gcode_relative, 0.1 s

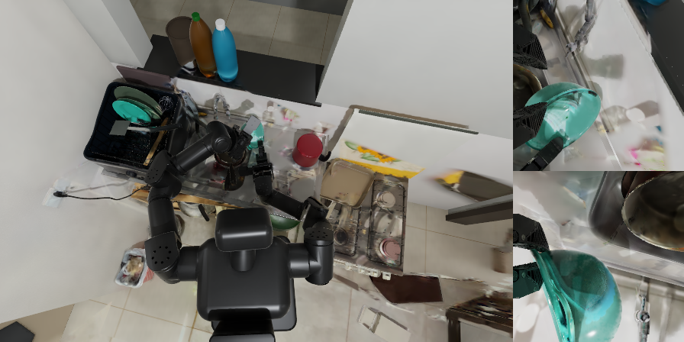R 607 -79 186, 93 2 -37, 36 17 92, 12. L 592 11 354, 67 -4 -74, -47 -80 -38, 44. Camera 20 -44 1450, 32 0 -95, -3 -100 -1

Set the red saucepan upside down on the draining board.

T1 G91 G1 X-0.5 Y-0.4 Z1.0 A4.1 B1.5 C-0.1 S0.0
T2 G91 G1 X-3.9 Y9.3 Z-4.5 A-1.6 B0.3 C1.8 S44.7
